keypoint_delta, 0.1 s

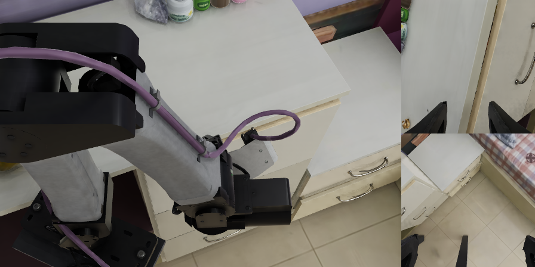R 415 401 255, 19 88 44, 91 1 -41, 90. L 23 682 333, 2 62 78, 46 69 -56, 36. Camera 716, 1 88 47, 100 -1 0

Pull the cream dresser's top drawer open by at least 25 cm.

L514539480498476524506475511
